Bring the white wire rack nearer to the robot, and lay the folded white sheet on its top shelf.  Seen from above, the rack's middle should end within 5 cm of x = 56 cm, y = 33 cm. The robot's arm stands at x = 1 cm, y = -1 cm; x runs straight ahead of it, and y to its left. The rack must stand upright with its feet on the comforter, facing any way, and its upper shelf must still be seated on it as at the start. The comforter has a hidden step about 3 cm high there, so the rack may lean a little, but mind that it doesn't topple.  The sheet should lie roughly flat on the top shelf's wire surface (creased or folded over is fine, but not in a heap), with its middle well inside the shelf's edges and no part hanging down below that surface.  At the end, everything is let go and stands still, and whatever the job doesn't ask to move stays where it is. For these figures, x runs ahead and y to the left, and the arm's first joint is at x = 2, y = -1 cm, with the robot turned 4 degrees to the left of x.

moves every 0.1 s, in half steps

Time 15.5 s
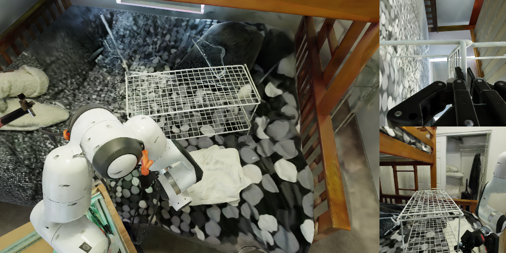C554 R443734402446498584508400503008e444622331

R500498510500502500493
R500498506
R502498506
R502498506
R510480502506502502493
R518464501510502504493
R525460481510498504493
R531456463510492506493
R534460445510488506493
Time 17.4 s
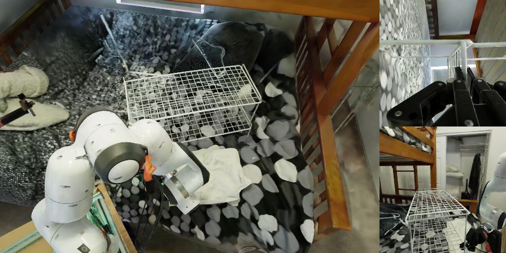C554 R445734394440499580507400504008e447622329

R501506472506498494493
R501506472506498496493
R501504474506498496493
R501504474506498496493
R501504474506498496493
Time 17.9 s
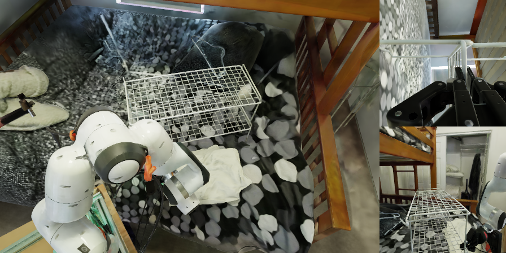C554 R445734394440499580506400504008e447623329

R501504474506498496493
R501502476506498498493
R501500482
R500496490
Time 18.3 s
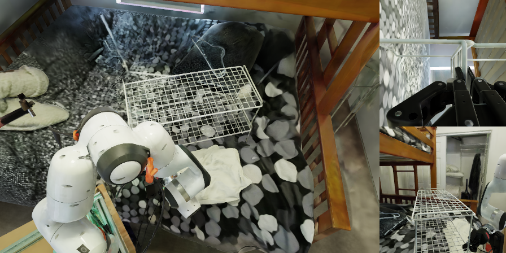C554 R446735391440499580504400502008e448623329

R500494498
R498494502
R498492504
R498492504
R498492504
R498492504
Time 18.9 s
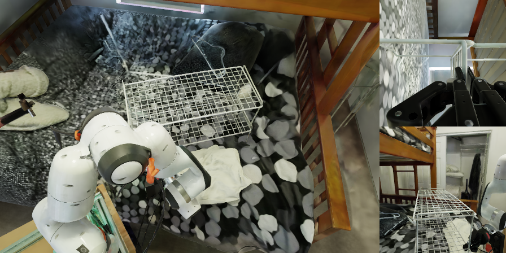C554 R446735390440499580504400501008e449624329

R498492504
R498494504
R498494504
R498496502
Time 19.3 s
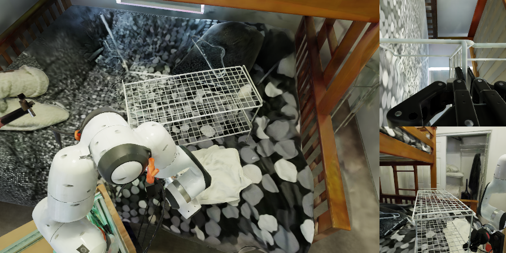C554 R446735391439498580504400501008e449624329

R498496502
R498498502
hold
hold
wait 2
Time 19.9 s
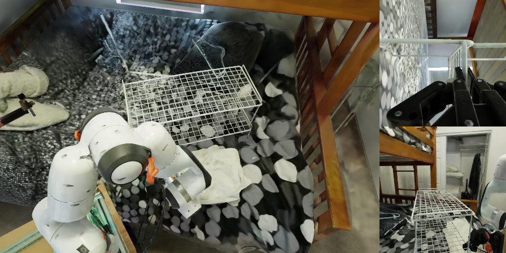C554 R446735391439498579505400501008e449624329

R498498500500500500540
R498498500500500500540
R498500500498500500540
R500504500498500498540
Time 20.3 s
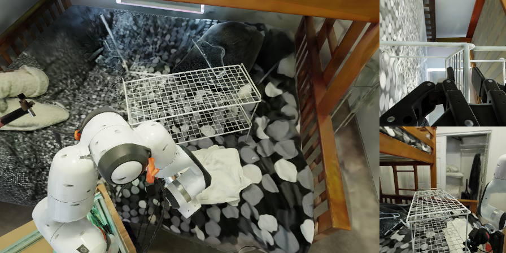C554 R446734391439497579506400500033e449624329

R500504500498500498532
R502504500498502498523
R502504500498502498514
R502504500498502498505
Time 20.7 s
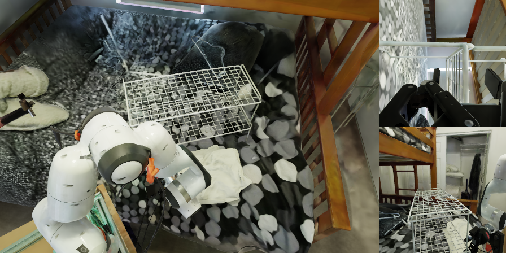C554 R445734391439497579505400501061e449624329

hold
hold
hold
hold
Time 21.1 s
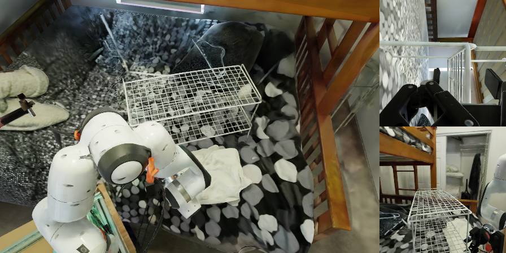C554 R446735391439498579505400501061e449624329

hold
hold
hold
hold
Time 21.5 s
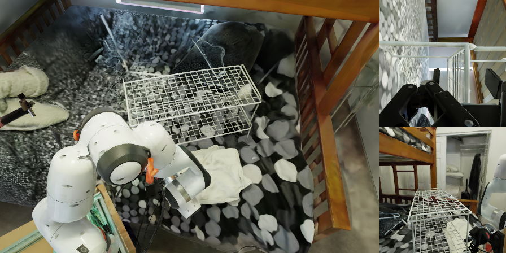C554 R446734391439498579505400501061e449623329

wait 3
R512500488500498498500
R521502475
R552500440502492492500
R581500407504488486500
R599496409507478474500
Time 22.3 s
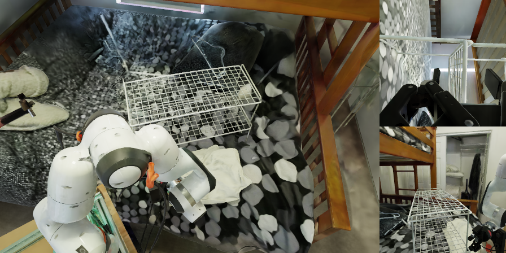C554 R452735384438502578500400502061e450623327

R603492424511472464500
R596490449513464458500
R587490469514456454500
R585490477514454454500
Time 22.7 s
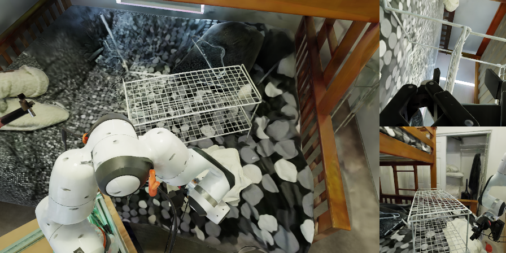C554 R467733377430513570479402497061e453623323

R587492479512452452500
R591494475512454452500
R595498471510454452500
R597504471510454452500
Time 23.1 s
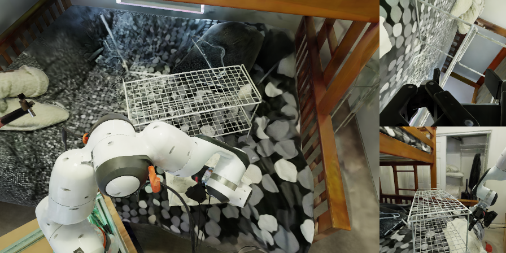C554 R480729375423528557457411485061e453623323

R599510473510454452500
R599518475508454452500
R601524477508454452500
R601528481508454452500
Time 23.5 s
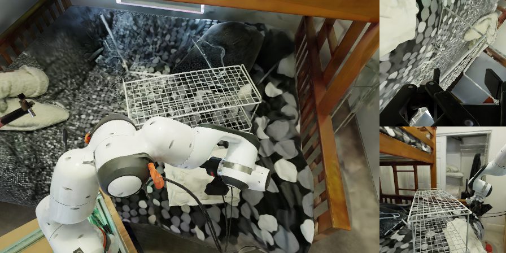C554 R493727373423545545440425472061e454624323

R601532485508454452500
R602536488508454452500
R604538492506452452500
R606542494506452452500
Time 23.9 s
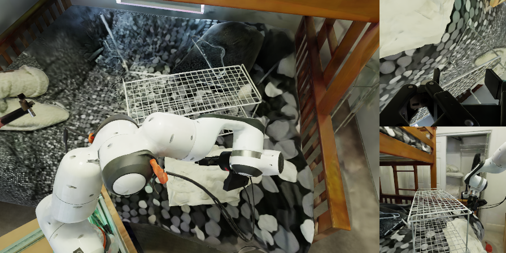C554 R508728373430563534429444457061e456626325

R608544498506452452500
R608550500506452452500
R608554502506452452500
R608558504504452452500
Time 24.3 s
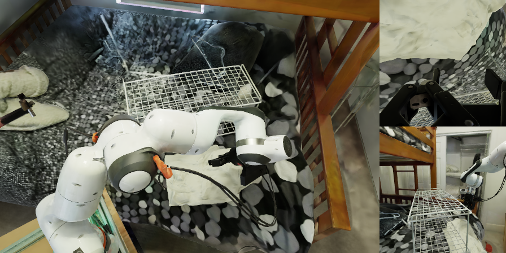C554 R523732374443578526426465442061e457629327

R608560508504452454500
R606560510504454454500
R604560512504454454500
R594558509501456458500
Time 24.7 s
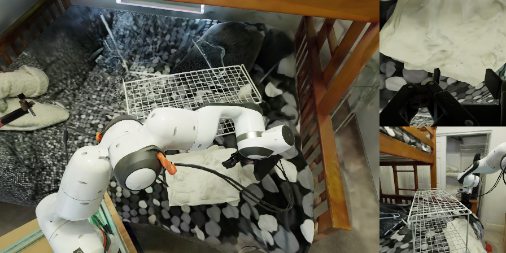C554 R538737377460589521431486429061e459632329

R586554507501458462500
R570548506499464468500
R560544504499468474500
R544538502497474482500
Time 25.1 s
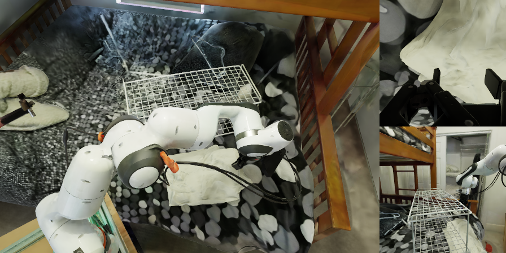C554 R548740378473594519440499420061e459633331

R532534499496478488500
R520530499494482492500
R512528496494486496500
R508528496494488498500
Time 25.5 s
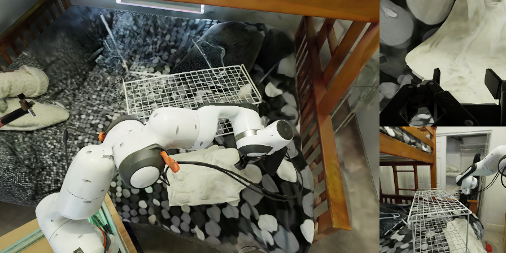C554 R551741379477595519442502418061e460634331

R506528496494488500500
R504528496494488500500
R504524498494490500500
R504518500496494500500
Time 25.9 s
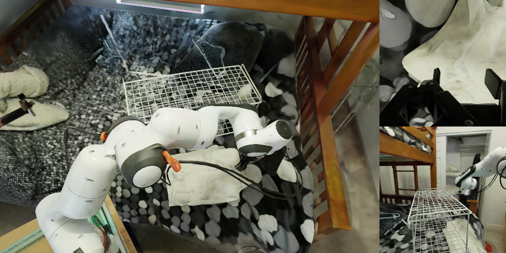C554 R551743378476596516445501416061e461635332

R502508500
hold
R500494498
R498492498
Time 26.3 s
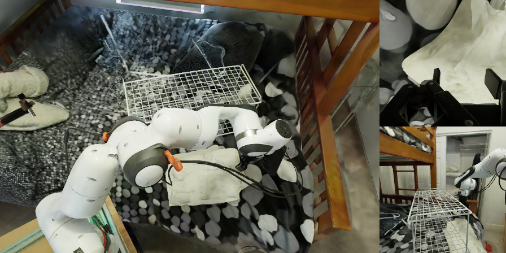C554 R552745378477596515447500415061e461637333

R496494498
R494496496
R494496496
R494496496
R494496496
R494496496
R494496498
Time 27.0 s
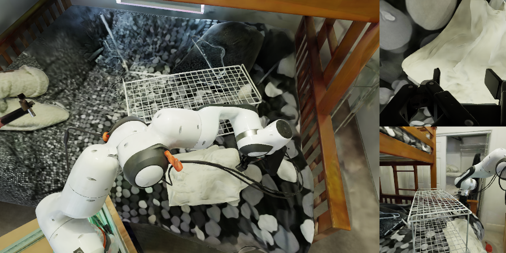C554 R552745378476596515447500415061e461637333

R496496500
R496496500
R496498500
R496498500
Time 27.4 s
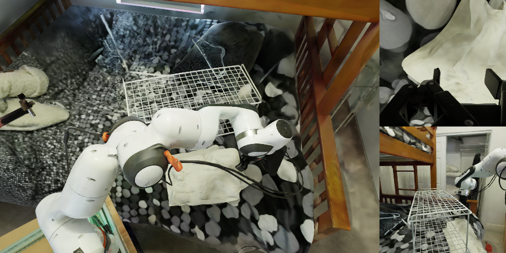C554 R552744378476596515447500415061e461637332

hold
hold
hold
hold
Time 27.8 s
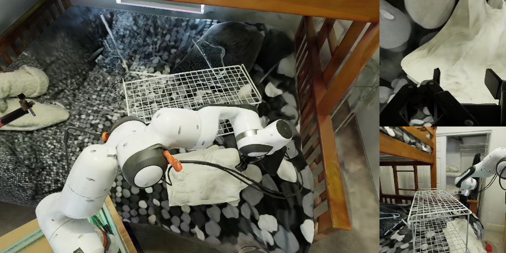C554 R552744378476596515447500415061e461636332

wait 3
R500516506
R502530508
R502558512
R507582516
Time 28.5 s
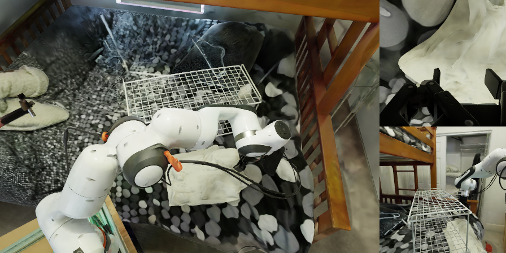C554 R550747378475596515447499415061e461637333

R509590516
R511588516
R512574514
R512562514
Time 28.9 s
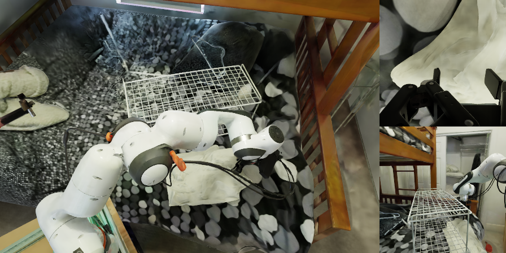C554 R548758380475596513447498415061e463641335

R512548512
R512540512
R514532510
R514528510
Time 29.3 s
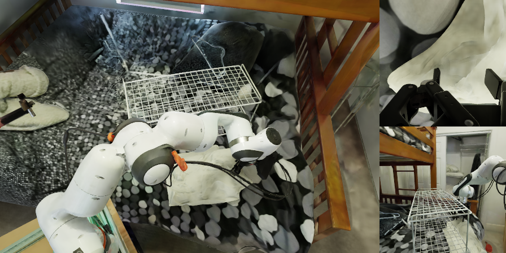C554 R548761380475596513447498415061e464642336

R516522509504502498460
R516520509504502498460
R516518507504502498460
R516518507504502498460
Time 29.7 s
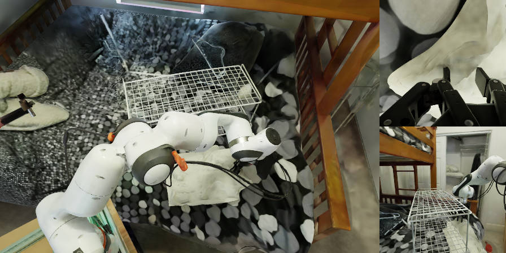C554 R548762381475596513447498415033e464642336

R518518507504502498462
R516518507504502498472
R516518507504502498481
R516516507504500498490
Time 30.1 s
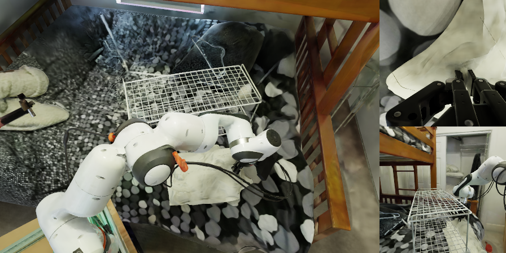C554 R548762381475596515446499416010e464643336

R514514506502500498491
R510512504500498498491
R508510502
R504506500
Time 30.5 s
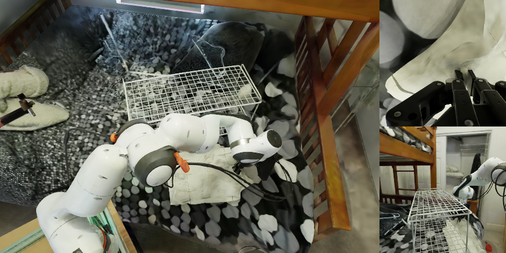C554 R549764382475596516446500416010e465644336

R502504500
hold
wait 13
R503470476
R508436456500500498491
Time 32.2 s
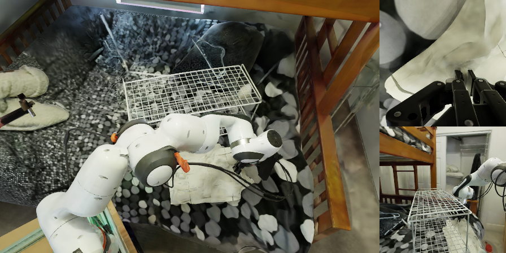C554 R550763381476596516447500416010e465644335

R508404436
R505374422500498498491
R487350419500496498491
R468374439
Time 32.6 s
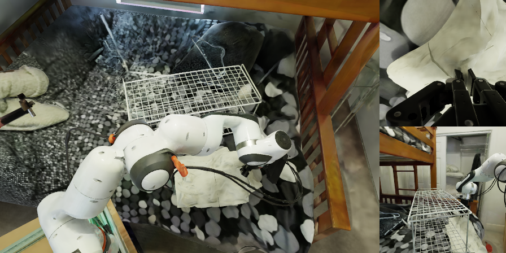C554 R556752374480597516446503416010e464639331

R452368444
R434360452502494504491
R422344453502494504491
R425370459502496504491
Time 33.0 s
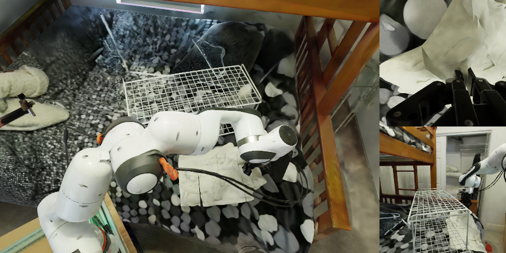C554 R555737369482597517448505415010e459630326

R415362461502496502491
R407358463502496502491
R415388467
R409376467500498504491
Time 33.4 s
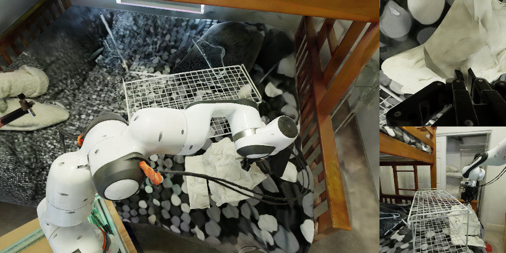C554 R550721367484597519451509414010e451620320

R405366465500498504491
R401350461500498502491
R413378465
R411374463
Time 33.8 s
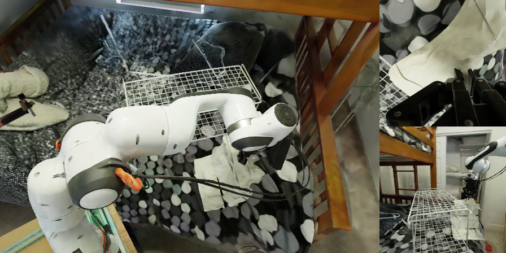C554 R544704366485597520453511413009e442613313

R407372461500500502491
R403360459
R415388465
R411382463500500502491
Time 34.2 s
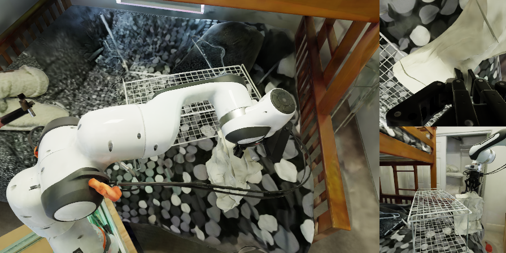C554 R537688364487597521454513412009e434609307

R409378463500500502491
R403364461500498502491
R417392463
R417382463498500500491
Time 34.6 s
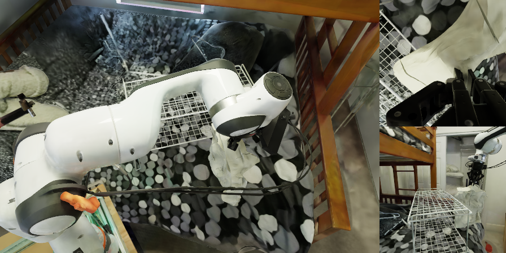C554 R530672362488596523456516411009e427606300

R417378461498500500491
R413362459
R409350457498500500491
R425386459
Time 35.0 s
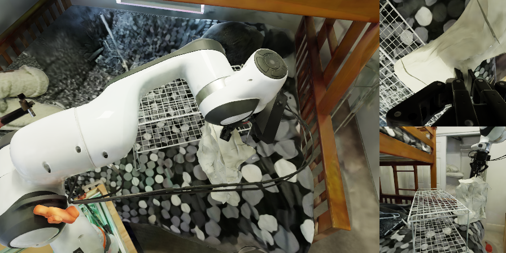C554 R522654360490596525458518411009e421604295

R425388457498502500491
R423386457498502500491
R416372455498502500491
R410358453498504498491
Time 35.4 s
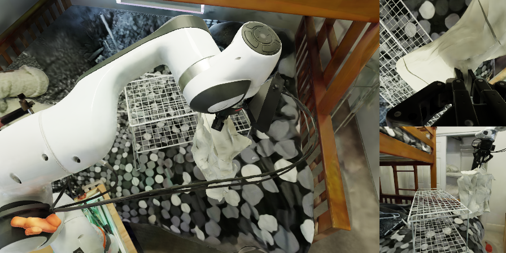C554 R515638358491596527460521411009e417604291

R408352451500504498491
R406352449500506496491
R406356447500506496491
R408358447498506498491
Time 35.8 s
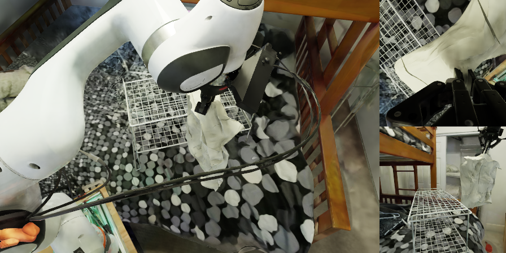C554 R505616355495595530461526411009e413603289

R408360447498506498491
R405364461500506498491
R401368475500506498491
R402398503500506500491
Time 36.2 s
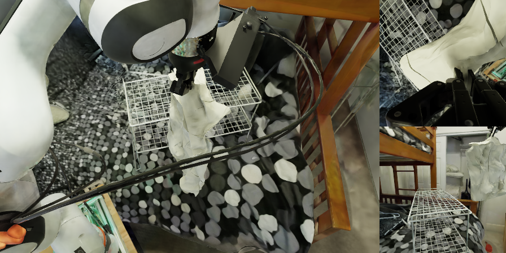C554 R493597353499595531463529412009e413603289

R409426523500506502491
R417452539498506504491
R422476547496506506491
R426490551496506508491
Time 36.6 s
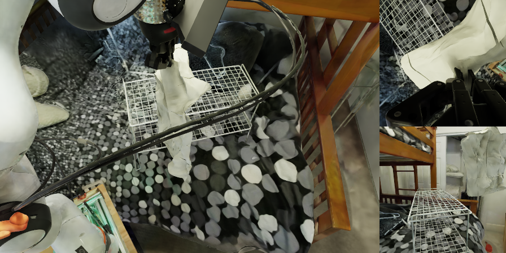C554 R482589362501595532464530412009e413603291

R428498554496508508491
R445498528496508506491
R447498530498508504491
R447496534500508504491
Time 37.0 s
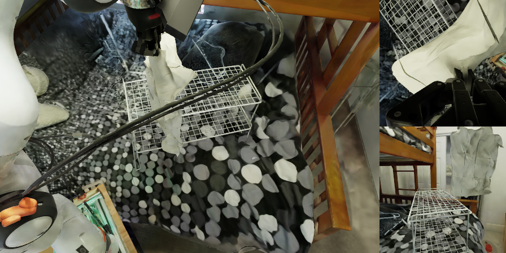C554 R475590372499595531464528411009e413603293

R440498544500508502491
R451498528498508502491
R449502532498508502491
R451502534498510502491
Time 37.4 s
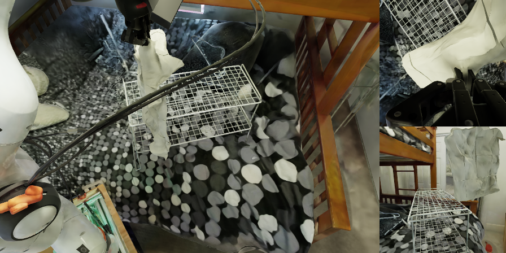C554 R468590382498595532464529411009e412603295

R444502544498510502491
R455502528498510502491
R455502530496508500491
R455500534496510500491
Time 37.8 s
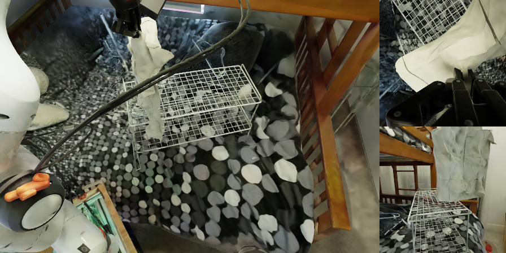C554 R461591391497595532463529412009e413603298

R448500544496510498491
R459496529496510498491
R459496531496508498491
R459494535498510498491
